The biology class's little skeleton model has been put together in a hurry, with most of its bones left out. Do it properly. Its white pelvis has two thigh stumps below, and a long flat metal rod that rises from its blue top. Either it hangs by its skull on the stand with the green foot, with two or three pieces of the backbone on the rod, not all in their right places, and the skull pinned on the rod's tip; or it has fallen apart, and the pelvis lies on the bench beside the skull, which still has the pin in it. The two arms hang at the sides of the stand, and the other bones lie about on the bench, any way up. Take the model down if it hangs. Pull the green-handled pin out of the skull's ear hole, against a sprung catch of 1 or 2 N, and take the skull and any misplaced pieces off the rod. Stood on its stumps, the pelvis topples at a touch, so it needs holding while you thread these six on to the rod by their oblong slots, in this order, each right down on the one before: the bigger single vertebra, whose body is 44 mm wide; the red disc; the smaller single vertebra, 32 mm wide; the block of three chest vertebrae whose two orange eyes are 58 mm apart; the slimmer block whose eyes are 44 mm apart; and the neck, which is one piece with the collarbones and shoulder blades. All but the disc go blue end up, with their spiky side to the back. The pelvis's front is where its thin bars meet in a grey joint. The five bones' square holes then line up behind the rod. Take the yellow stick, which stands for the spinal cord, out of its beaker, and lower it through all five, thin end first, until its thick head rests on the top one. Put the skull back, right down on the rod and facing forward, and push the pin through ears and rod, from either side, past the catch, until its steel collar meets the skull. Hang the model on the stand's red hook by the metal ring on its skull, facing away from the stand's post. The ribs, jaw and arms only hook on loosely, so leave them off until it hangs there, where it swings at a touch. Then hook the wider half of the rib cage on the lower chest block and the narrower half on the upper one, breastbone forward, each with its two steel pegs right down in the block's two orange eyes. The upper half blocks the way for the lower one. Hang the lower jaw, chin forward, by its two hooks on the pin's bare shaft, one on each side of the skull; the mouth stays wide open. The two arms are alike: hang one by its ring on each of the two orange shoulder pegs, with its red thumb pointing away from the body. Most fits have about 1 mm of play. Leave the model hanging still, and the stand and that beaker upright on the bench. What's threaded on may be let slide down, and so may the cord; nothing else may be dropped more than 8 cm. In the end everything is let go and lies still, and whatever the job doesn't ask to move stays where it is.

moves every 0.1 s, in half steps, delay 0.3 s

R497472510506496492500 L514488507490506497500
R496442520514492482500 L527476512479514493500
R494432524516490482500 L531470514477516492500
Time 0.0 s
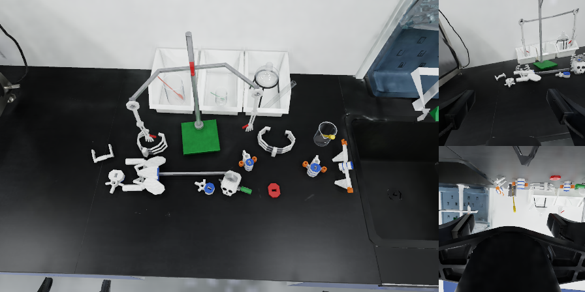C563 R574682251512527595401505511099 L426672261508507599598518491098

R484418535520486479480 L537462520478518491500
R473414542520482479480 L542464524476518490500
R470414545519482481490 L542464524474518489500
R457424552515476485485 L547464531472516490500
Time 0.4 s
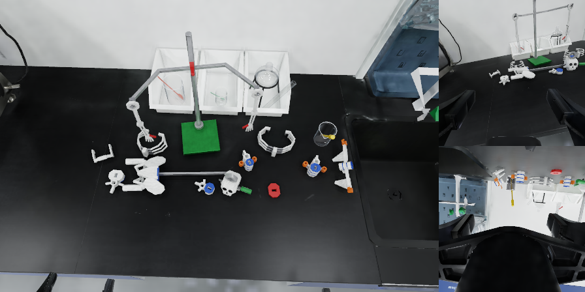C563 R574677253511523597401511508094 L429669263514517598597516483098

R447436558511470488486 L550466538469516490500
R449448554507472490493 L545470535472514492500
R448462552503474495489 L550472542471514494500
R469470533503480499489 L537480529480510494500
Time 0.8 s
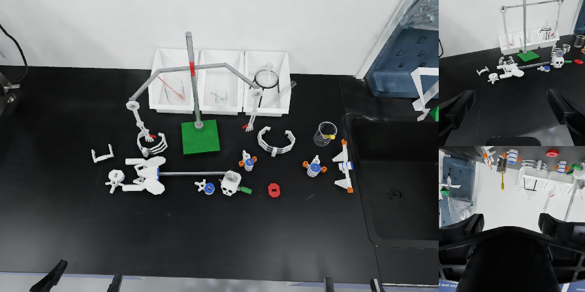C563 R569667260501516599402518498070 L436664267523531592596510473098

R469476533501480503494 L545480535478510495500
R478478525500482504500 L534484522486508497500
R477480526497480505500 L533484524486508497500
R473486529494476508491 L543486534482508500491
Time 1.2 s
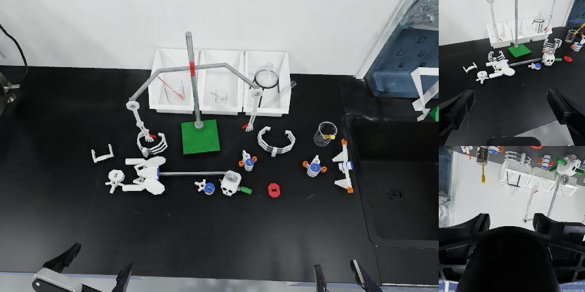C563 R562665267489517598403521485057 L442661273529544585594503466098

R469492533490474511491 L559486547475508500491
R471492537488476514495 L568484552473508499495
R479494536487480516491 L567490553474506502494
R485494537487484516492 L568498552476506503495
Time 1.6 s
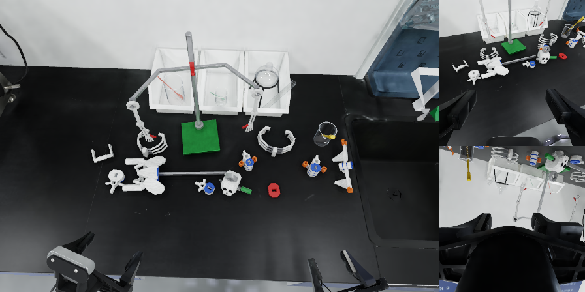C563 R557664271476519595406519473051 L448660278533553578592499462092

R488496536485486515500 L569496550477504501500
R498492530492492511500 L546494529486504501500
R500494530492494511492 L547496527487502502494
R498496533489492512492 L552498530486502504494
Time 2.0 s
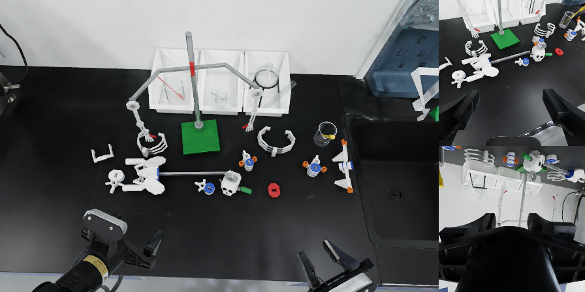C563 R551665275460525588410509457041 L459662289534566567591495459086

R496496538487490516500 L564500538486502506500
R502492530492496511500 L544494523491502504500
R500494530492496511500 L544494519491502504494
R498496533489494512500 L550494522491500504494
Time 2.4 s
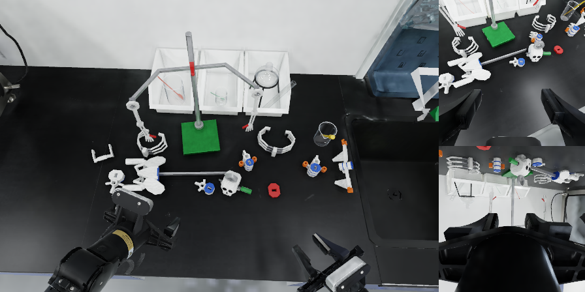C563 R548667279450530581415500447034 L468665296533574559591494458080

R497498537487490516500 L559498529490500506500
R502494530492496511500 L541490517494500503500
R500496530492496511500 L540490514495500504492
R497498535490494511500 L547490518495500504492
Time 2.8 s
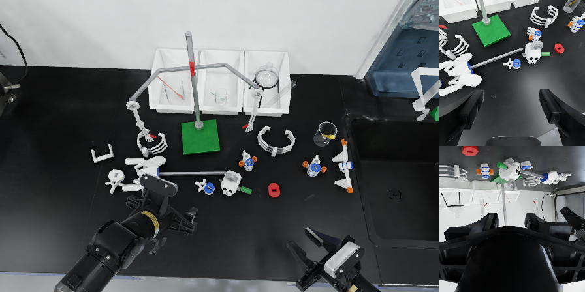C563 R545669282441533574420491440034 L478670302530579553590494458075

R493502539488490514500 L558494524495500506500
R496496529493494510500 L536484512
R493498530493494510500 L537482511498498504491
R489502533490492511500 L543482516498496504491
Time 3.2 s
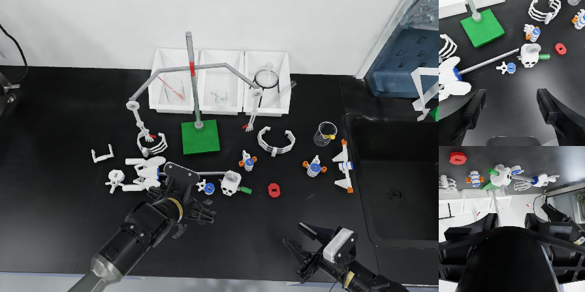C563 R543672285433536565426480435034 L487676308527583548590495458067

R485506537487490511500 L554484522498496504500
R491498529494494508500 L534474509
R489500530495496506500 L528468508501498503500
R484500530496496507500 L525460509
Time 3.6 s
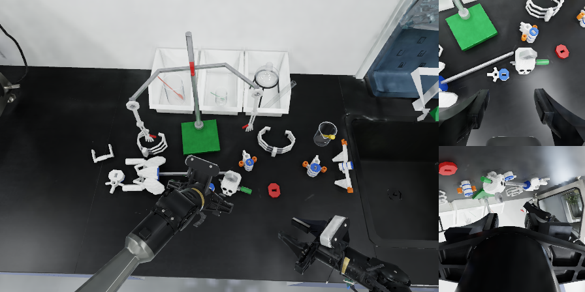C563 R541676288426537556433470432034 L496682314523586544591497458059

R483502532496496507500 L527456510
R485498528496496507500 L521454507
R489492526500498504500 L516448504506498501500
R491488522503500504500 L508444502507498499500
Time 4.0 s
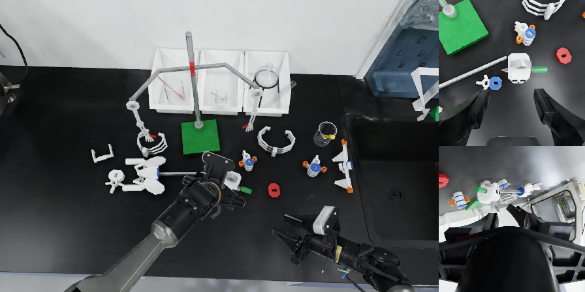C563 R537680291421539548439462430034 L503688318521588542591498459059

R493484521 L503440499507498499500
R493482521506504501500 L501436498508498497500
R493480521506504501500 L501434498508498497500
R493480521506504501500 L501432498506498497500
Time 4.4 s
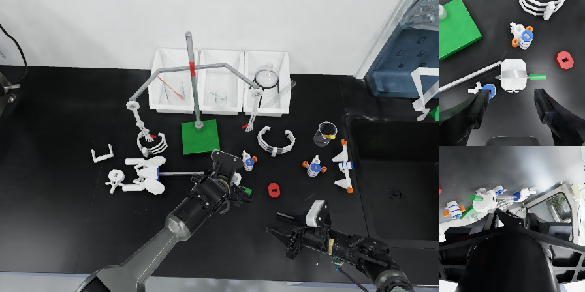C563 R534684293418539542444457429034 L507692321519589542591499459059

R495482522506504501500 L499432497506498497500
R498480521506506501500 L496430495508498497500
R501476519509508500500 L494426490509500496500
R504472518509508500500 L492422489507500495500
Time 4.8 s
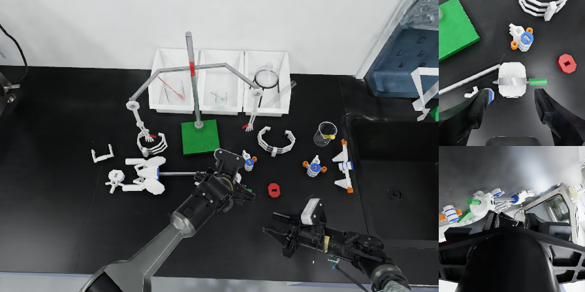C563 R532685294417540539446456429034 L509695323519589542591500459059

R506472519509508500500 L492420489509500496500
R506472519509508500500 L492420489509500496500
R506472519509508500500 L492420489507500495500
R506476514509508500500 L492424489507500495500
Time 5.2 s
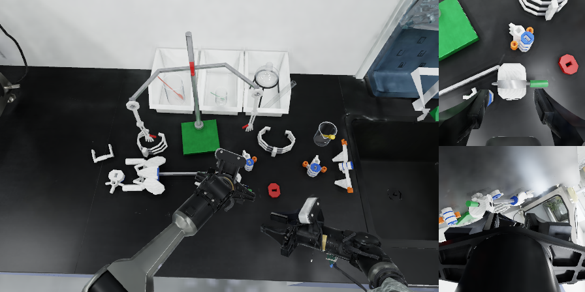C563 R531686294416540538446455429034 L509696323519589542591500459059

R505480512506506501500 L495436493506500497500
R503488508504504500500 L498456495506500497500
R503494504 L499476497
L500492500
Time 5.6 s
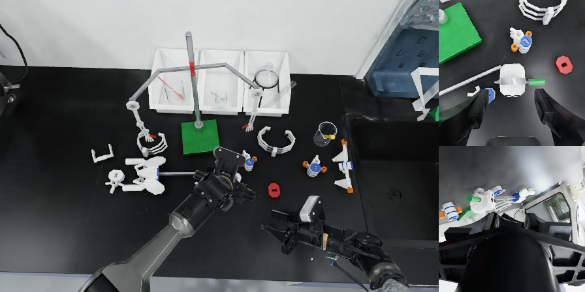C563 R532684295417539540445457429034 L509690322519588543591499460059

hold
L500504500
L500504500
hold
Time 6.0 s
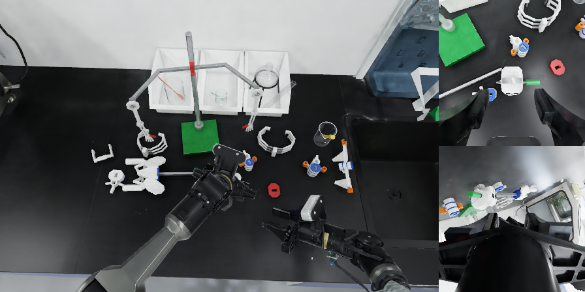C563 R532683296418538542444458429034 L509685322521587545591499459059

hold
hold
hold
hold
L504514514
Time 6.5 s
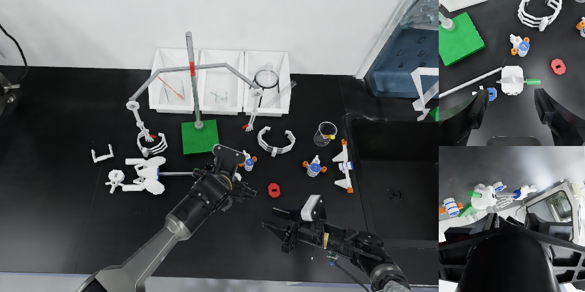C563 R532683296418538542444458429034 L508686322520587545591500459059

L508524523503498499500
L510530528
L507526526
L506522523
L505516521
L504514518
L502514517
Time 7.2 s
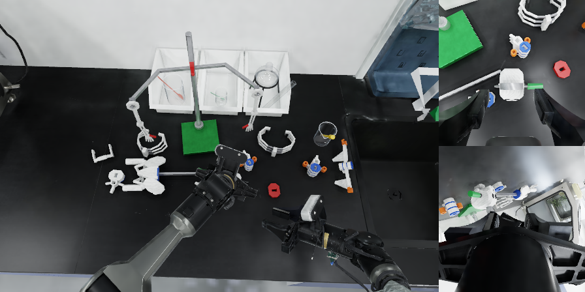C563 R532682296418538542444458429034 L510690324520587545591500459059

L502512517
L501510519
L501510519
L499506515
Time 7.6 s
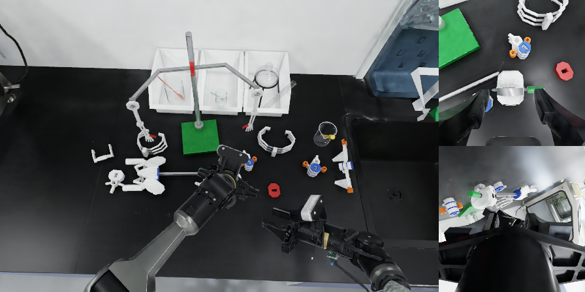C563 R532682296418538542444458429034 L511693325520587545591500459059

L498502512
L496498512503498499460
L496498512503498499460
L496498512501498498460
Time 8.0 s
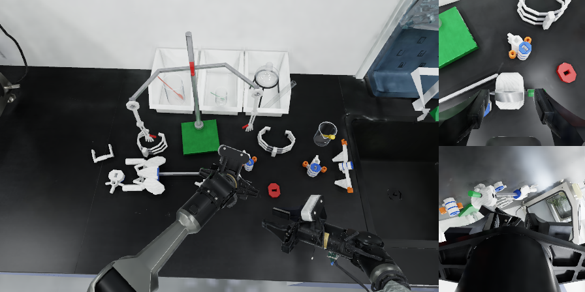C563 R532682296418538542444458429034 L512695326520587545591500459059

L497498510501500498466
L495498509501500498466
L497498505501500498466
L498498504
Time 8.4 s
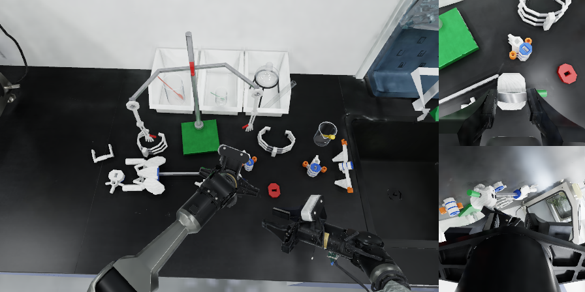C563 R532682296418538542444458429034 L512695327520587545591500459035

hold
hold
L504498497
L504498497
